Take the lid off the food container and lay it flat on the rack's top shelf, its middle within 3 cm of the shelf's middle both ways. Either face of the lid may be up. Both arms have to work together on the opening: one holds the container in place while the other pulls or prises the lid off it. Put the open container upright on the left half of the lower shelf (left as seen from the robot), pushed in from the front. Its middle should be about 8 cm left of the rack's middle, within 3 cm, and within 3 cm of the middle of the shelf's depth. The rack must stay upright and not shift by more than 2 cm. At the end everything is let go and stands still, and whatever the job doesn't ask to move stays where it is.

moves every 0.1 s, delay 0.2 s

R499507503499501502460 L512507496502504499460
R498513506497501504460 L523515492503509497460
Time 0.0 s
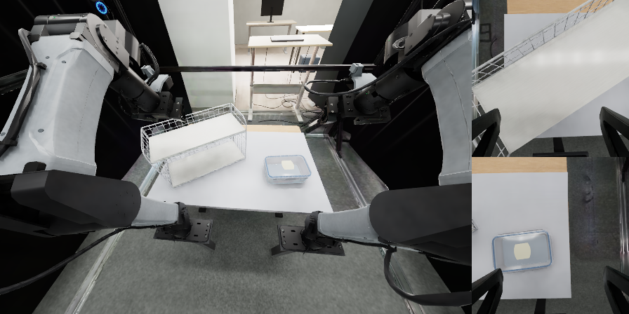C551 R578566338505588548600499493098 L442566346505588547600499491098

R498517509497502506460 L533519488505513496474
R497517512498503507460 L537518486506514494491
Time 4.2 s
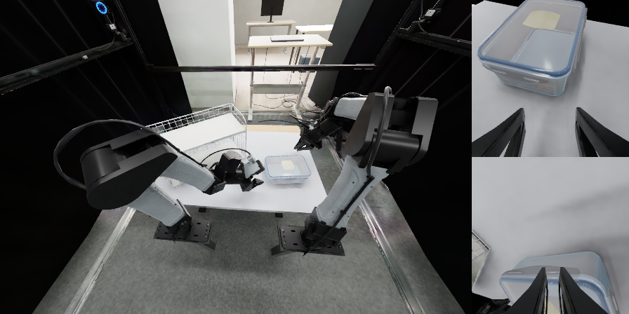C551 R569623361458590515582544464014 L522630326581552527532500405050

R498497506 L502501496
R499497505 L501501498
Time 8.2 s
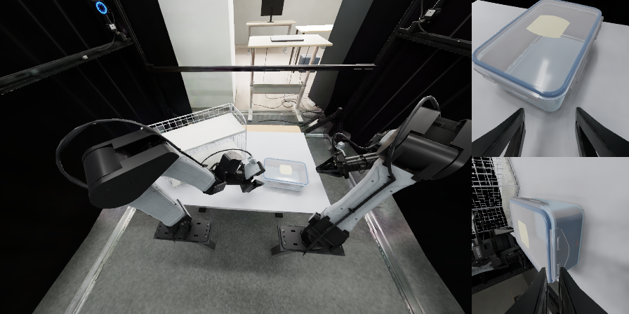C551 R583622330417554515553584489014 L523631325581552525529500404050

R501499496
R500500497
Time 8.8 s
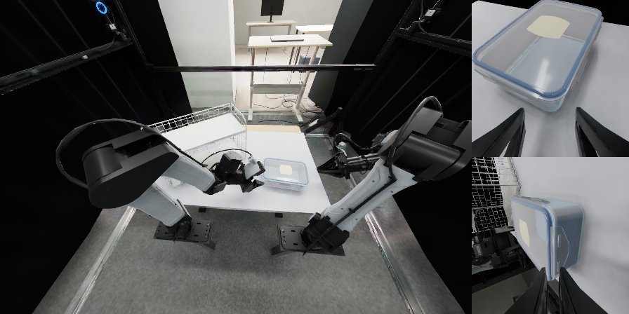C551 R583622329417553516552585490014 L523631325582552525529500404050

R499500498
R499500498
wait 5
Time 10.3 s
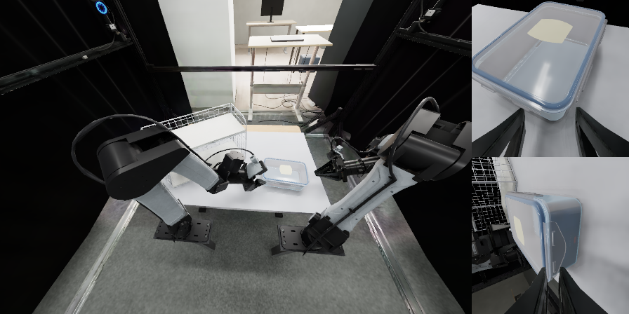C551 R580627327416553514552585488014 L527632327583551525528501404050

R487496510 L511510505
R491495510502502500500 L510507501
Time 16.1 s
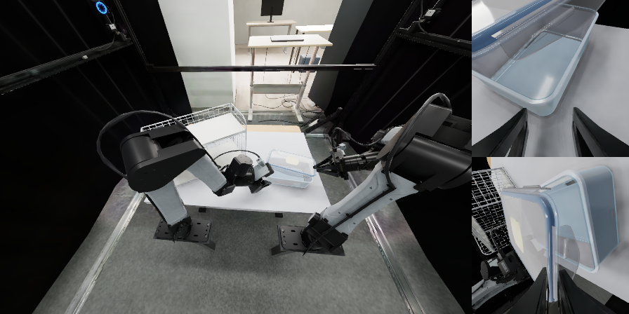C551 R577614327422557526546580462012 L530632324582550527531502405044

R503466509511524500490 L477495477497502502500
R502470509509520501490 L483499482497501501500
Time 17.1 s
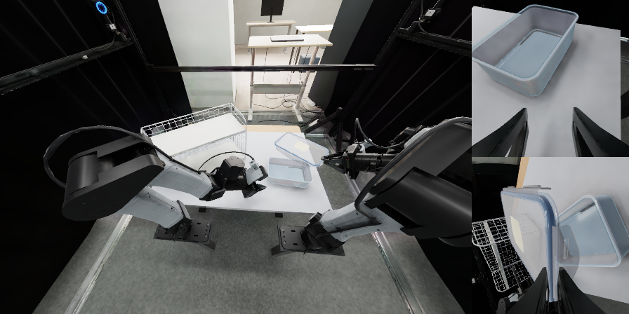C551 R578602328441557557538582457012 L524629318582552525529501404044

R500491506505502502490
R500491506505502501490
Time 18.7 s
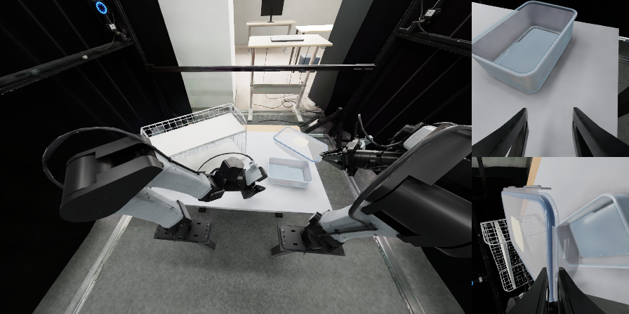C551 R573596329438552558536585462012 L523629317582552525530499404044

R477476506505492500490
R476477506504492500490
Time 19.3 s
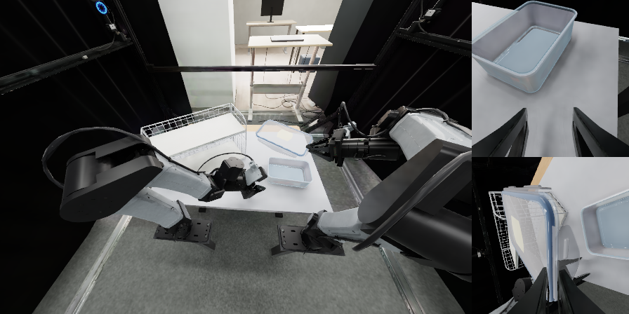C551 R557586331428549549543587476012 L523629317582552525530499404044

R470479508502491500490 L502498500501502502500
R463477509502489500490 L503495501501503502500
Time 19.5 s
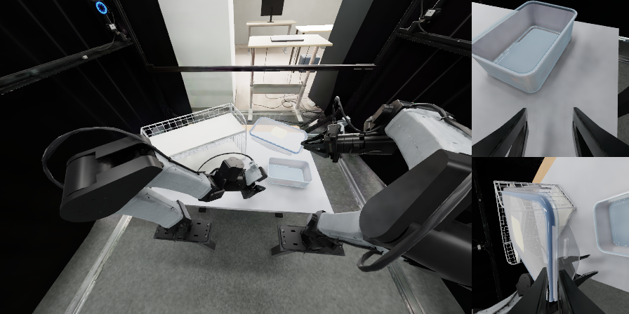C551 R553584332426548547544587479012 L523629317581553525529499404042

R474481506501493500490 L506492503502503500514
R473483507499494500490 L510486505504504498496
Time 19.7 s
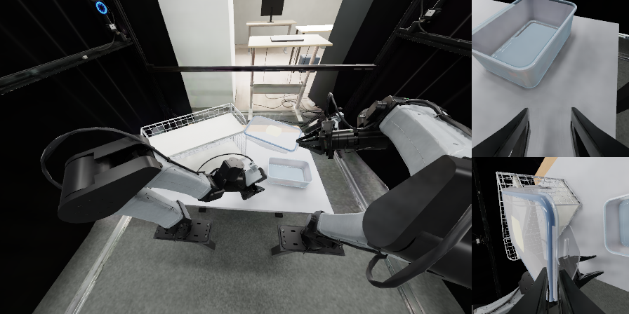C551 R546581333423548542546587484012 L522631316579556523529498404041

R469484509500493498490 L512484506504504499491
R462482510500491497490 L512484506504505500494
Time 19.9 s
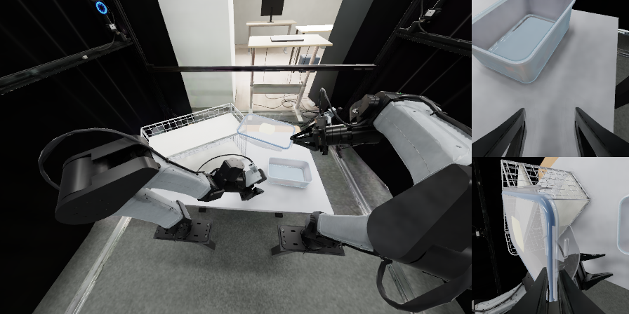C551 R542579334421547539546588486012 L522631316579557522528498404045

R475487507498495497490 L511484507504504498500
R475491509497495496490 L512483506504505498500
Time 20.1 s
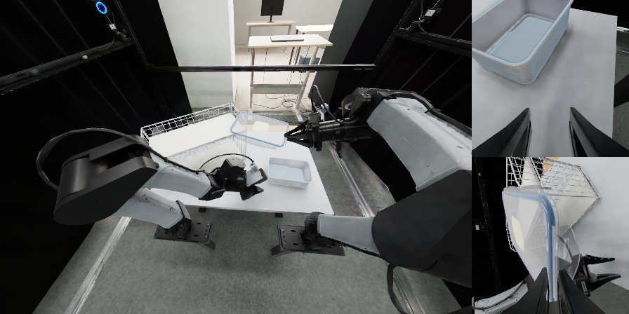C551 R535576335419547534547588492012 L522631316578559521526499404039

R471494513498494495490 L512484506504505500500
R463494516498492494490 L513482506504506500500
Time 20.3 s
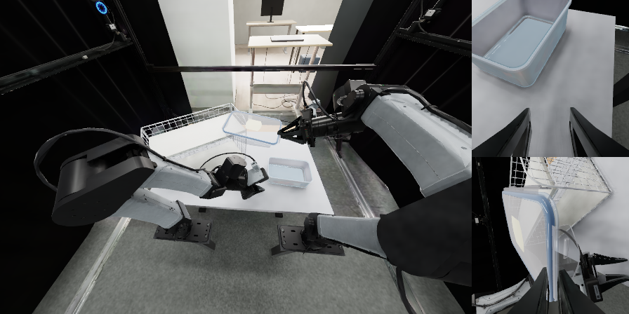C551 R531575335418548531548587492012 L523630315578559519524499403039

R475497514497496494490 L512482507505505498500
R475500516496496493490 L512482507505505499500
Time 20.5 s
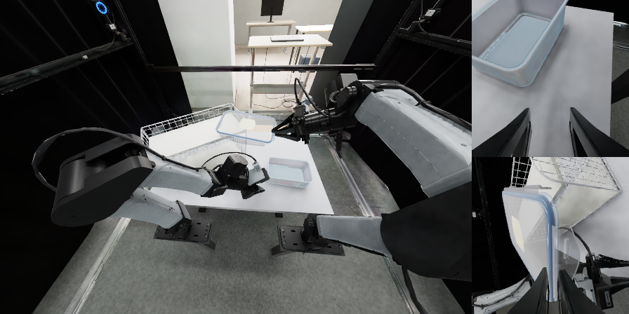C551 R524573337416549525550587497012 L523630315577561517522500403039

R471501518497495492490 L513483506504506501500
R463501520498492492490 L515480507505507501500
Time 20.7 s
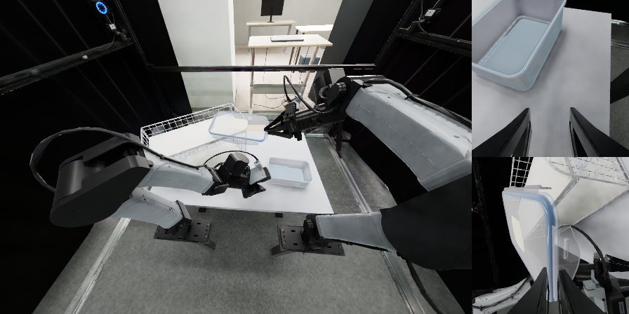C551 R520573338417551522551586496012 L524629315577562516520500402039

R475502517499496493490 L514481508505506498500
R475503518499496492490 L513483507505506499500
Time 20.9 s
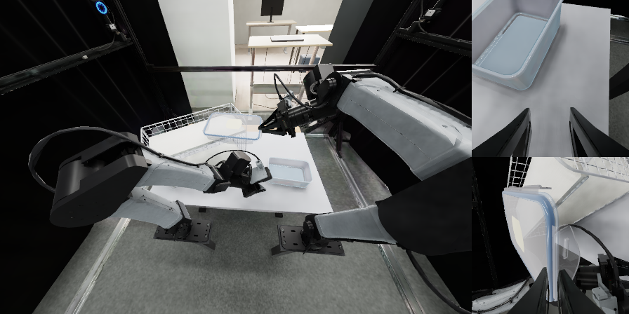C551 R514573340417553515554584498012 L525628316575564514518501402039

R470504520499495491490 L512486505503506501500
R462505521499492490490 L514485506504507501500
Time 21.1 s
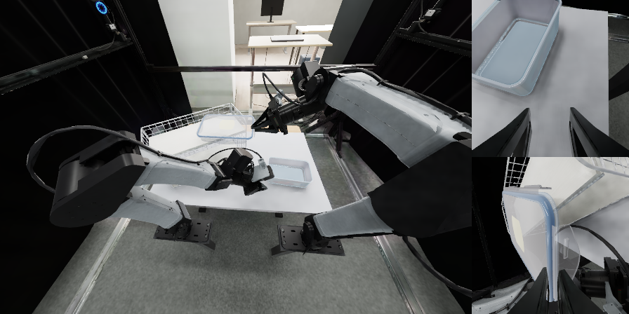C551 R510573341418555513556583498012 L526627316575565513515502401039

R474507516499495492490 L514486507504506500500
R474507517499496492490 L513489506503506501500
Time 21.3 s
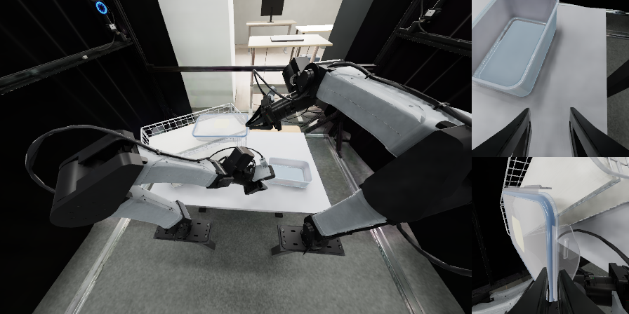C551 R503573344419558507558581501012 L526625316574566512513503401039

R470505518499495491490 L513491505502506502500
R461506520499492491490 L515489505503507502500
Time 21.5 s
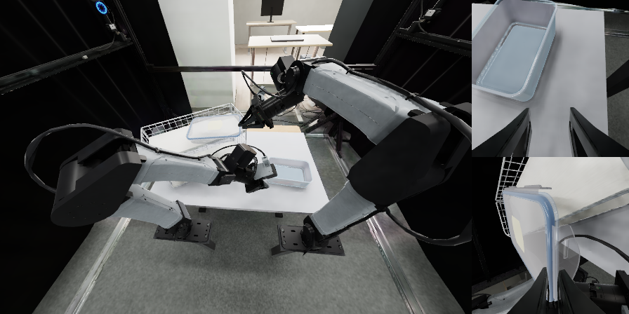C551 R500573345420560504560580501012 L527625316573567511511504401039

R472509516500495492490 L514490505503506501500
R473511517501495492490 L515491505503506501500
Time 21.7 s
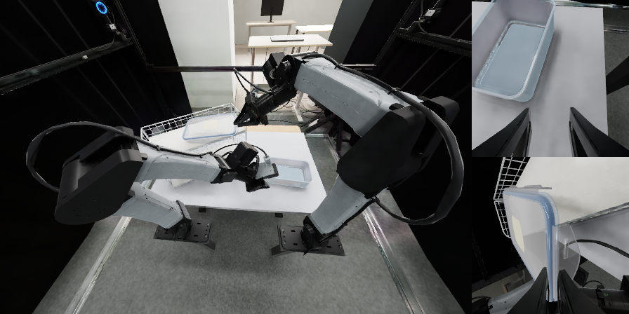C551 R493573347422563498563578503012 L528624317572569509509504400039

R470509518500494491490 L515493505503507502500
R465510520501493492490 L516493505503507503500
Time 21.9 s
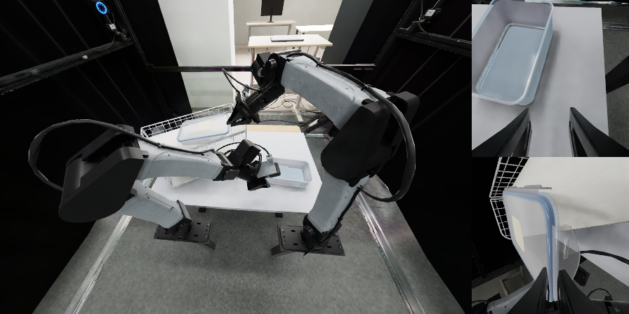C551 R489574349424565495565576504012 L529623317571570508506505400039

R471519520502494493490 L519493506503508504500
R479524520503496494490 L522493507503509504500
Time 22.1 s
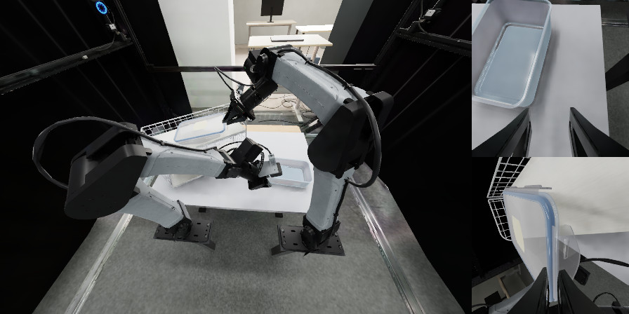C551 R483574352426567491567574505012 L530623317569572506503505400039

R486524519503497495490 L525494509503509505500
R490525517503498496490 L525495510504509505500
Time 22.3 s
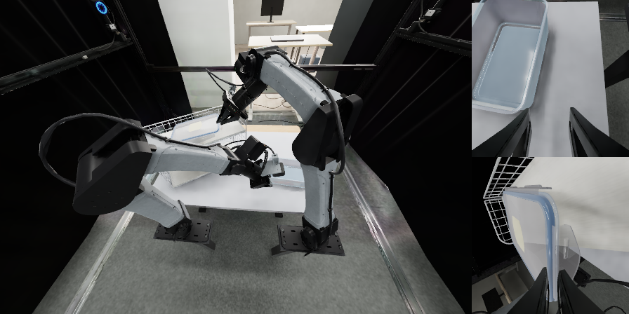C551 R479577355427568489568573506012 L532623317566575503500505400039

R493520511502498496490 L525496510504509505500
R495514507503499497490 L523498510504508505500
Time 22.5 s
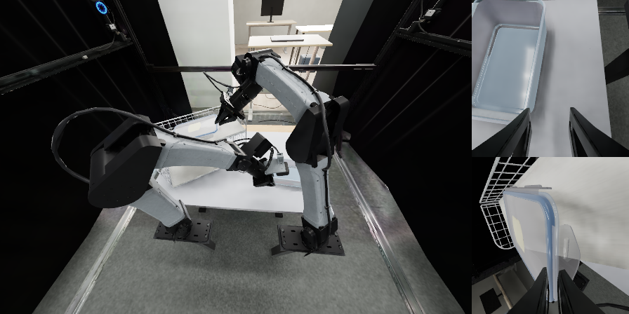C551 R478580357428568488568573506012 L535623318563578501495505400039

R496511505503499497490 L521498510504506504500
R497510504502499497518 L518499510504505503500
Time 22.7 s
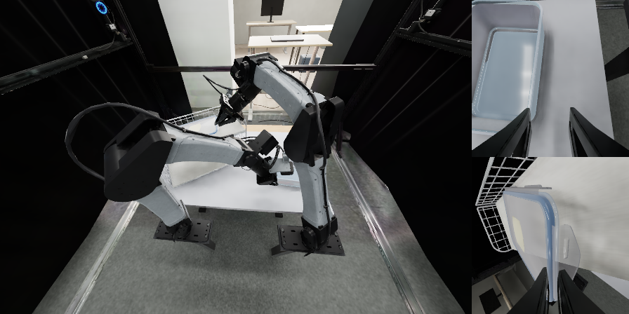C551 R477581358428568488568573507012 L538623318560580498491504401039

R498510502501499496518 L515500511504504503500
R498510502501499496513 L514501510504503503500
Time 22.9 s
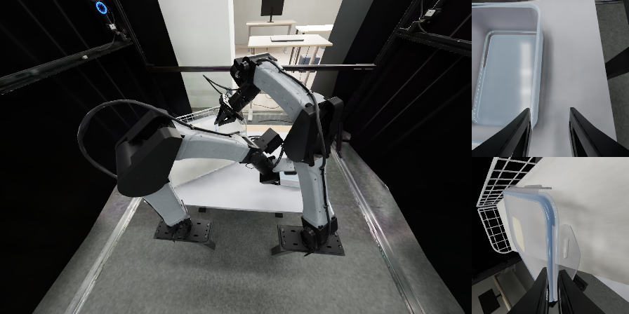C551 R477581358428568489568573507016 L540623319558581497488505401039

R498510503502499496500 L514501510504503502500
R499509503501499497500 L515501510504503502500
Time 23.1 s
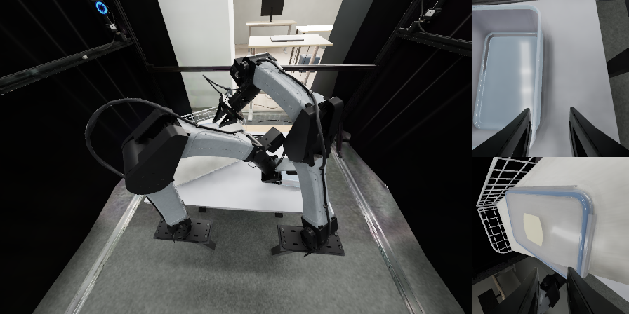C551 R477581358428569489568573508028 L542623320557582496486505401039

R500505503 L513501509503503502500
R501502502 L510501508503502501500
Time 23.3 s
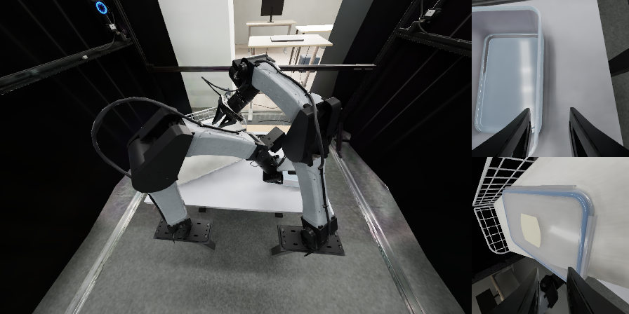C551 R476583358429570489569572509028 L543624320556583496485506401039

L508500507503501501500
L507499507
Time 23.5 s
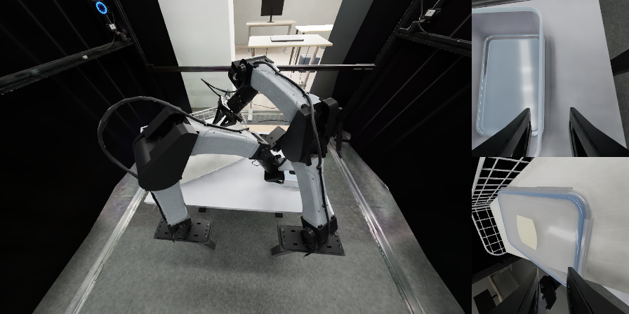C551 R477584359430571489570571509028 L544624320555584496484506401039

L507499507
L506500507
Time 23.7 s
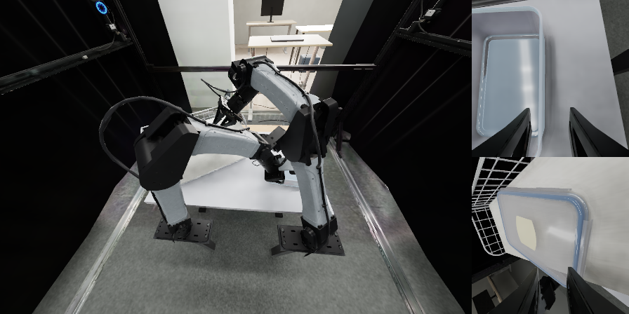C551 R477584359430571489570571509028 L544624321554584496484506401039

L504500505
L503500503
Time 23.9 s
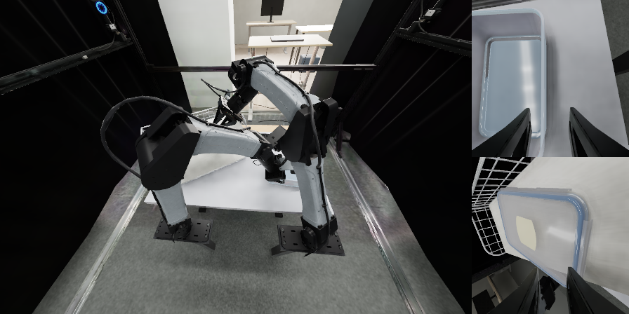C551 R477584359430571489570571510028 L545624321554584497484507402039

L502499502
hold
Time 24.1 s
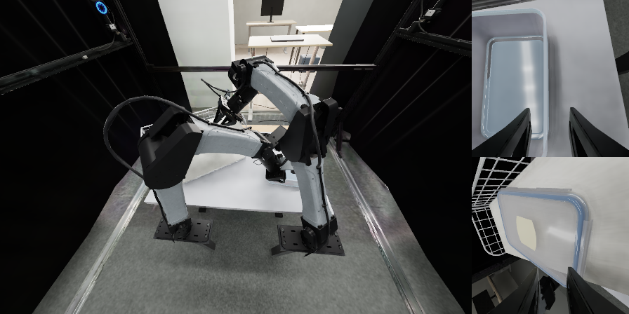C551 R477583359430571489570571510028 L545624322554584497483508402039

hold
hold
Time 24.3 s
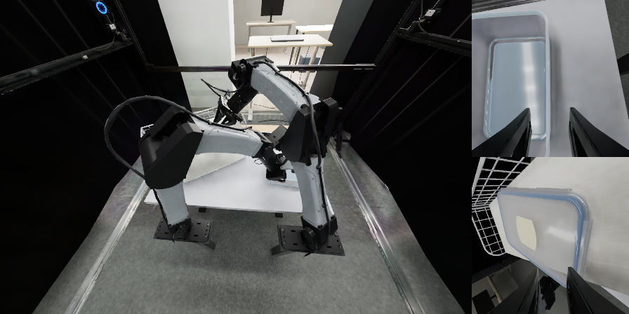C551 R477583359430571489570571510028 L545624322554584498483508402039

R506491498
R512482496
R520474498502503502500
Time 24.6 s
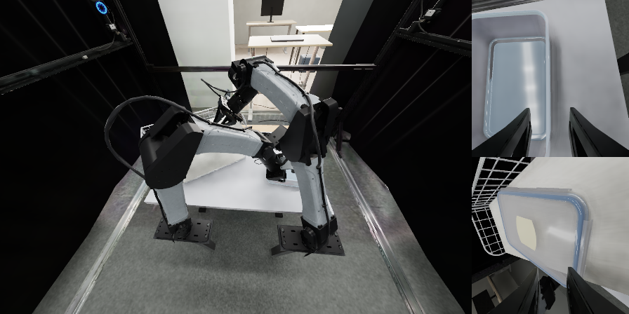C551 R477583358431571488571570509028 L545624322554584498483508402039

R527472501502506503500
R531472500501507503500
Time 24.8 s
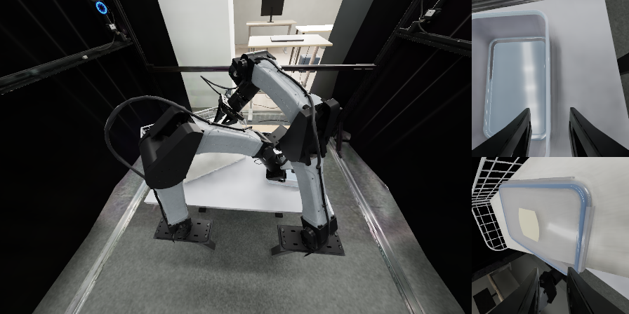C551 R478580357431571488571570509028 L545624322554584498483508402039

R536465496502509504507 L504503500500500502500
R538463495503510506507 L508505500500500504500
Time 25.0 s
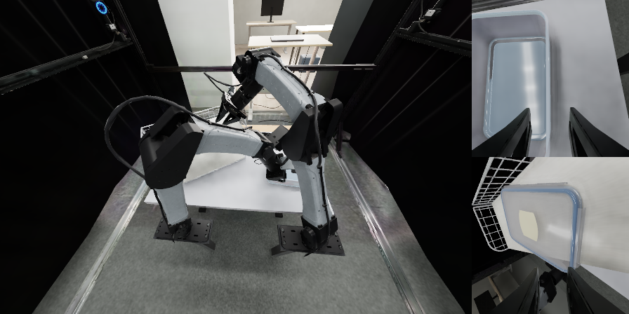C551 R483578358431571491571570506028 L545624322554584498483508402039

R540464495502512507500 L511507500501499506500
R541467497502514507519 L513510501502498507500
